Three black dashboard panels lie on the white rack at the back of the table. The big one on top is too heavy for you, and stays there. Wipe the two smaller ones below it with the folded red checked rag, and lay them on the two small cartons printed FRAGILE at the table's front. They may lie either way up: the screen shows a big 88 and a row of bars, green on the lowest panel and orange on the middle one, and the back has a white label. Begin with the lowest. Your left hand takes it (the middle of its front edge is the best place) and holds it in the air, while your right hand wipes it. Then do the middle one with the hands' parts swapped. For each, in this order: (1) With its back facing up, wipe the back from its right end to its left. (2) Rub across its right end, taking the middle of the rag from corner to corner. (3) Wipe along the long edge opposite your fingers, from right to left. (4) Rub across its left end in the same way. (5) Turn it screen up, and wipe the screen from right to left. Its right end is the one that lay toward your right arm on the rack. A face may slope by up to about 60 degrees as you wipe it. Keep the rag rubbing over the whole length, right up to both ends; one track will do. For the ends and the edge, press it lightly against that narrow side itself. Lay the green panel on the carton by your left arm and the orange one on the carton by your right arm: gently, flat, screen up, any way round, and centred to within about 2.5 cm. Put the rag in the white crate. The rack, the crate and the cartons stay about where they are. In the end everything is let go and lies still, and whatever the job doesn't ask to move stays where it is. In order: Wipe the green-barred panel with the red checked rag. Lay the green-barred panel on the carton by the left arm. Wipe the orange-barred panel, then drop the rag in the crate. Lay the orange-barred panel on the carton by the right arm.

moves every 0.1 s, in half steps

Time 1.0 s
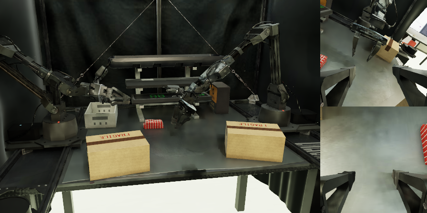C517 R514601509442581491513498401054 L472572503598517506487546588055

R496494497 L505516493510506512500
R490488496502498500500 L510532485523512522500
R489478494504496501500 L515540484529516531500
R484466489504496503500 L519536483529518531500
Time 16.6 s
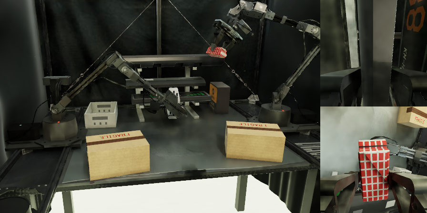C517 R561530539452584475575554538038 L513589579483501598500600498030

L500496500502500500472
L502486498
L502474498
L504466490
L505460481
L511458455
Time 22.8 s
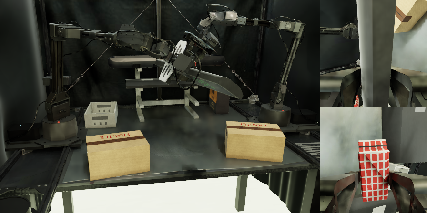C517 R530541539451585478576553537038 L532545484574554540548416524030

R464474458 L503496494
R473480469 L501498496
R477494480506490503490
R480504487510484504490
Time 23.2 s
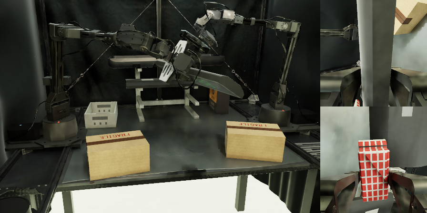C517 R525540534452585478575553539038 L532544483575553540548415524030

R480508487512482504490
R484500489507488505490
R486498488507490505490
R485500490507488505490
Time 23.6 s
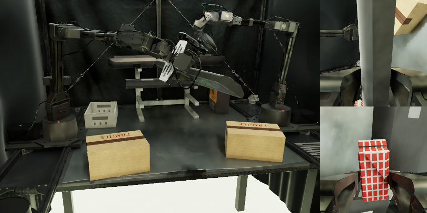C517 R524542533452585479571552547038 L532544483575553539547415525030

R484504487510486504490
R484506487510486504490
R486502488508488503490
R489496490504492503490
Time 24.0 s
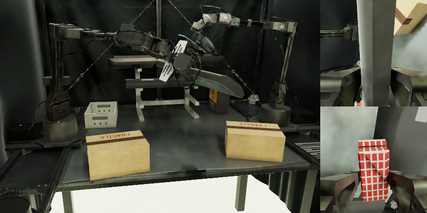C517 R522544533454586480567549555038 L532544483575553539547415525030

R491492491
R493490491
R493490493
R493490493
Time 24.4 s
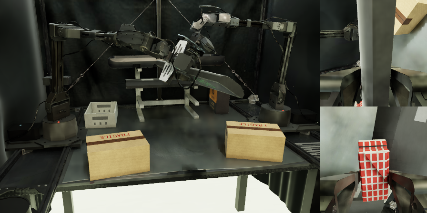C517 R521544532453586479566549556038 L532544483575553539547415525030

R495494493
R497496495
hold
hold
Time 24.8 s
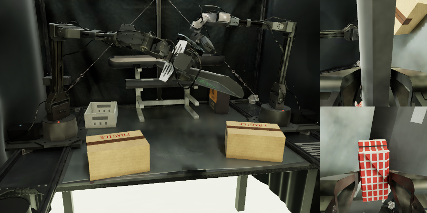C517 R521543532453586479566550557038 L532544483575553539547415525030

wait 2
R488502502
R471508503502498500490
R485504493
R504500486
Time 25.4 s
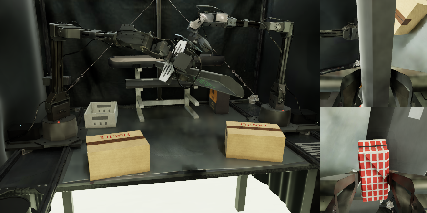C517 R518544532453586480565549558038 L532545483574554539547416527030

R522498463 L502496500
R534498441 L502496500
R543502422 L504496503
R548506417 L503498507
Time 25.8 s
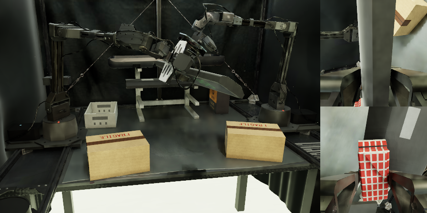C517 R523542523452585480565550558038 L532544482575554539548416524030

R542510428 L501498506
R542510430 L501498506
R544512430 L501498506
R541516434 L501498506
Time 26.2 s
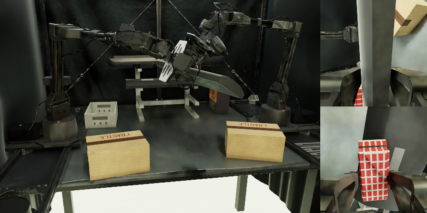C517 R528542512452585480565550558038 L532544482575553539548415524030

R541514432 L501498506
R542518428 L501500504
R539516433 L501500504
R541514432
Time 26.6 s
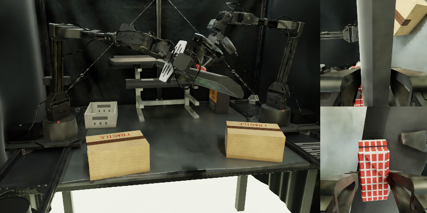C517 R534542500452585480564550558038 L532544482575554539548416524030

R544514430
R543514436
R541516434
R537516431
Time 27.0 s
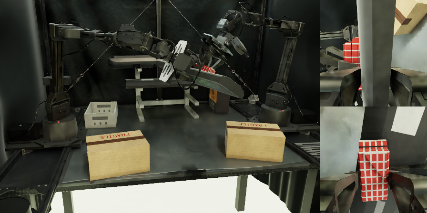C517 R541542487452585480564550558038 L532544483575554539548416524030

R535514433
R536512429
R536506425 L500494498
R532504428 L500494500
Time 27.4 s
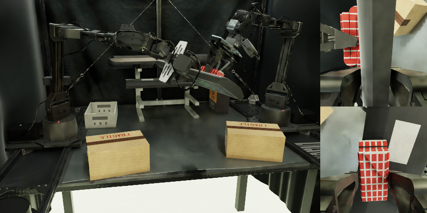C517 R546543478452586481566549557038 L532545482575554539548416523030

R531498422 L499498506
R529496422 L501496508
R524496427 L499498504
R526496427
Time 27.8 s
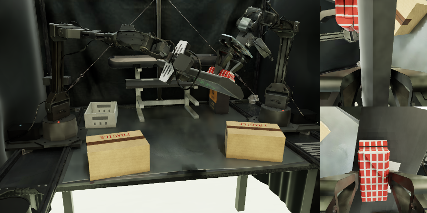C517 R551541463453586480565549559038 L533544483575553539548415524030

R526496425
R523496431
R524496429
R522494425
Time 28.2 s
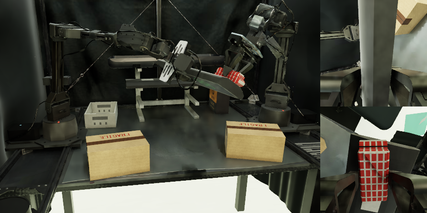C517 R555540452453586480564549559038 L533544483575553539548415524030

R515498448
R512500463
R507498469
R525468484
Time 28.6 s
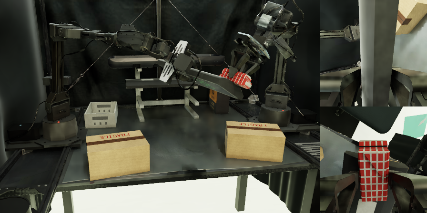C517 R558539443453586481564548559038 L533544483575553540548415524030

R544436501
R527436533495504503490 L499500496
R502448561491508505490 L498498489
R483456580487512506490 L498500489
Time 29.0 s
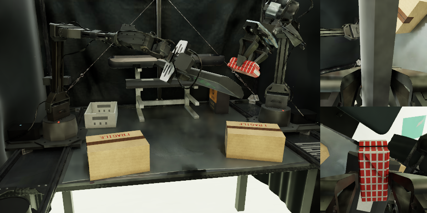C517 R562531446452585479564550558038 L533544484574553540547415525030

R476478587489512504490 L497500491
R476492587491510505490 L500500490
R480504586493508505490 L499500492
R480506586493506505490 L499502494
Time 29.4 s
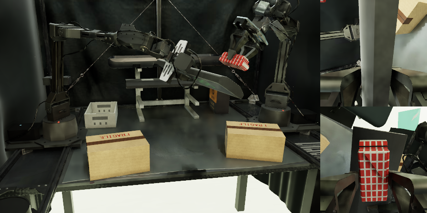C517 R559529460449583477565555552038 L533544484575553540547415525030

R478508588493506505490
R473510589493506505490
R472512589493506505490
R478514561495506503490
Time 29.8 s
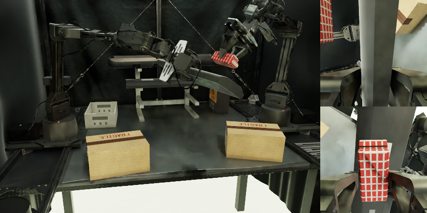C517 R554530474445580475564559548038 L533544483575553540547415524030

R476514561496506501490
R475514567493504503490
R471512580493508503490
R466510584493510503490
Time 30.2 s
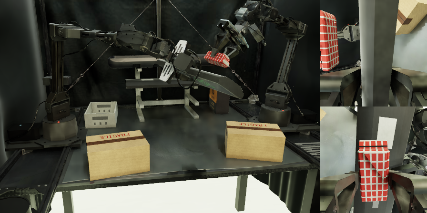C517 R550530484443578473564563545038 L533544483575553540547415524030

R467510582493508503490
R467510578491506503490
R463508577491508503490
R464508575491508503490
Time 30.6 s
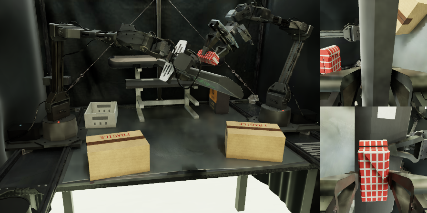C517 R544530497440575471562566541038 L533544483575553540547415524030

R465506569491508503490
R459504566491508503490
R453504567493506503490
R449506565494506501490
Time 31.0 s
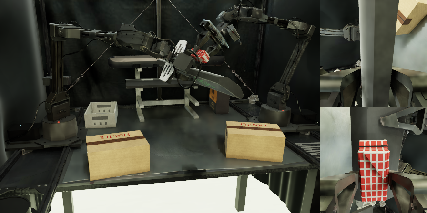C517 R538530508437572471561569538037 L533544483575553539547415525030

R447500566491508503490
R447492566489508504490
R449488565491508505490
R445484562491508505490
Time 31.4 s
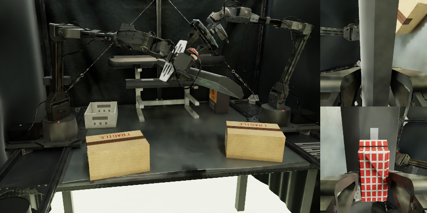C517 R528529520434569470560572534037 L533544483575553539547415525030

R444480560491508505490
R446482560491508505490
R440484557491506503490
R436484555491506503490
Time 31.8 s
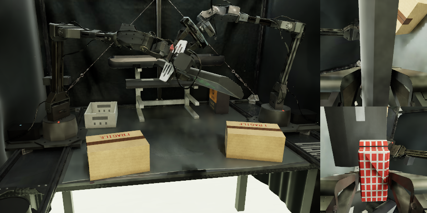C517 R517526529432566469560575529037 L533544483575553539547415525030

R433482554491506505490
R431492554493506503490
R428500555
R433508552
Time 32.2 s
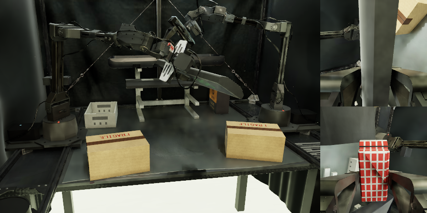C517 R505525538430565469559576526037 L533544483575553539547415525030

R438520533
R445526513
R453528501
R462520496
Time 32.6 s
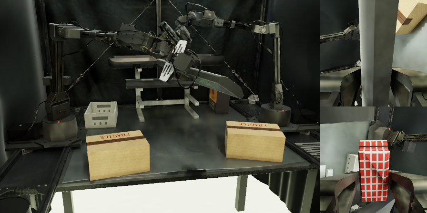C517 R496531541431565470560576525037 L533544483575553539547415525030

R474518488
R482518485
R486516486
R490520484
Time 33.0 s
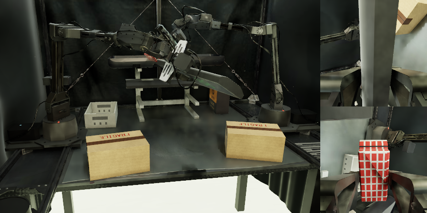C517 R492533540429564470559577526037 L533544483575553539547415525030

R492526487
R492528487
R492528487
R494524487
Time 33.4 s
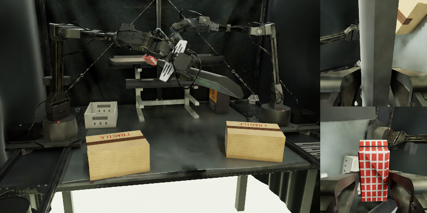C517 R490537538429564470559577526037 L533544483575553539547415525030

R500516490
R501510494
R499510494
R499512494
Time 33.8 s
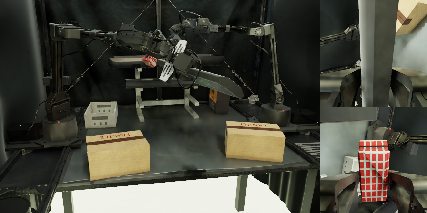C517 R489539538429564470559577526037 L533544483575553539547415525030

R500500500500500500490
R500500500
hold
hold
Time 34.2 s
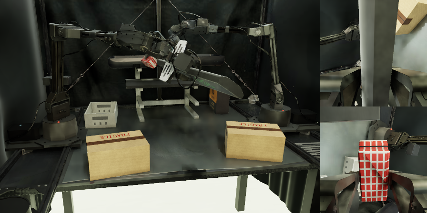C517 R488540537430565470559576526037 L533544483575553539547415525030

R502496500
R502496500
R502494500
R502494498
R502494498
R502494498
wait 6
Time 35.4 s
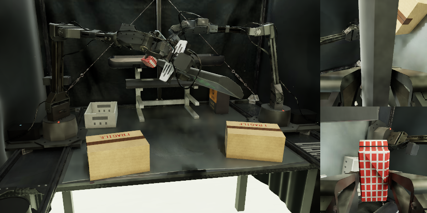C517 R488539537429564470559577526037 L533544483575553539547415525030

hold
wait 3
R509482493502496500490
R517460484504490501490
R519470471506490503490
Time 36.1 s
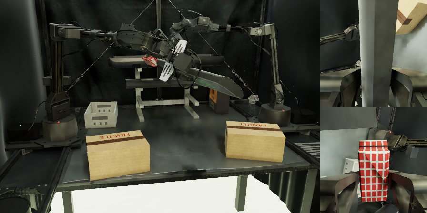C517 R490538536431565468559576527037 L533544483575553539547415525030

R516486464505490505490
R514500464505492505490
R513506468506494503490
R516514486502498498490
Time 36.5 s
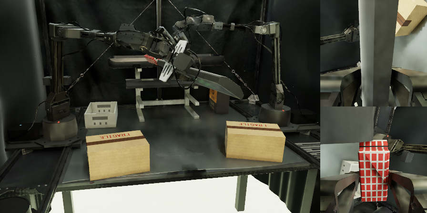C517 R493535532430563468556577531037 L533544482575553538547415524030

R522518502498500498490 L501500506
R531528509497504495490 L500502510
R538536516495508495490 L500502510
R543540519495508495490 L500500510
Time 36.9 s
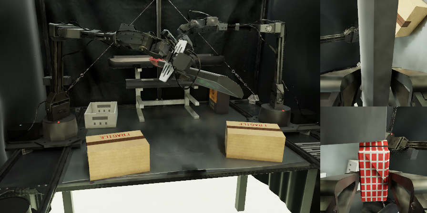C517 R499539535429564470558577526037 L533544482576553538548415524030

R547544522493508495490 L500500510
R551548522493508495490 L500500510
R553552523493508495490 L501502508
R557554523495508495490 L501500508
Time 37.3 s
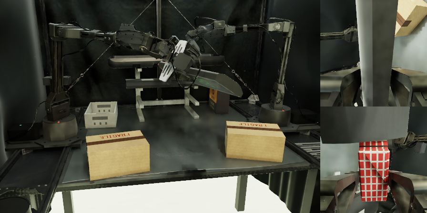C517 R508546539428564472561577519037 L533544482575553538548415524030

R559556524495508495490 L501500506
R546546516495506495490 L499500504
R549548512495504495490 L499500504
R557554509495504495490
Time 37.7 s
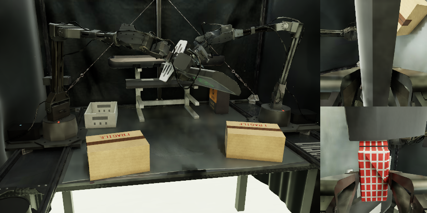C517 R516551543427563474562577515037 L533544483575553539547415524030

R565560513495506495490
R543546507495504493490
R536544516489514490490
R537546524485522490490
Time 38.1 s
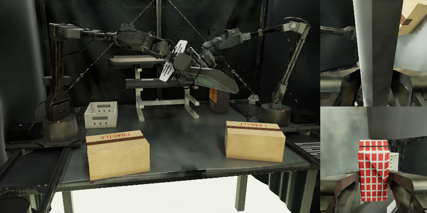C517 R526558545427564476564576507037 L533544483575553539547415525030

R527538521489518492490
R520526513488520484490 L501500494
R517520507484524475490 L500498486
R519522505483526469490 L499500484
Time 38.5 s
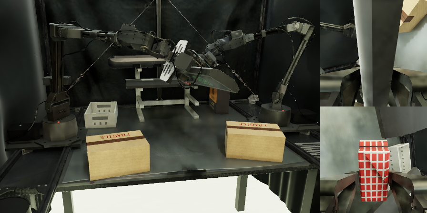C517 R531561546430569480572569488038 L533544485574553541547415525030

R519518509485526469490 L498498486
R513518510486526473490 L500500486
R509522508483524477490 L500498488
R507522505481524477490 L499500492
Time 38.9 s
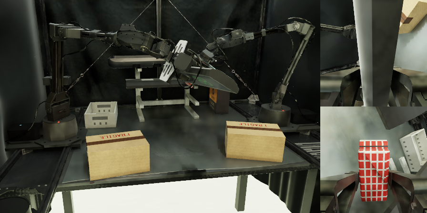C517 R535564546439577482577554467038 L533544484575553540547415525030

R505524505481524479490 L501500494
R499520506488516484490
R501512506490514486490
R505508507486518484490
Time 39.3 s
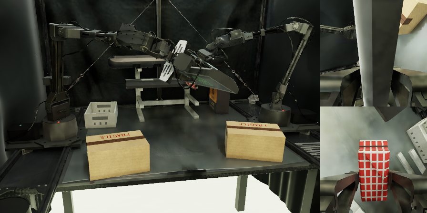C517 R537565546444581482577543453038 L533544483575553539547415524030

R503508507488514484490
R503506509488516484490
R505508507485520481490
R503506507488516486490
